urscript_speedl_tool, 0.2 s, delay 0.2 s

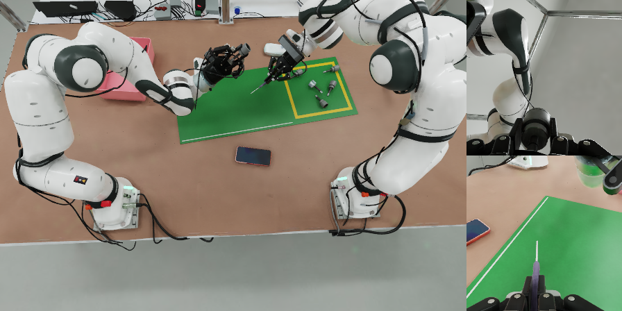R 162 861 634, -70 56 -44, -56 -4 83, 10. L 39 660 610, 75 -65 13, -65 -67 36, 32. Camera 1018, 1 95 31, 100 -1 0

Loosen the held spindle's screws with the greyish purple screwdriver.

speedl(in_tool([-0.118, 0.007, 0.066, 0.13, 0.14, 0.02]), a=5) # right
rq_move(254) # right
speedl(in_tool([0.000, 0.000, 0.000, 0.01, 0.01, 0.57]), a=5) # left
rq_move(255) # left
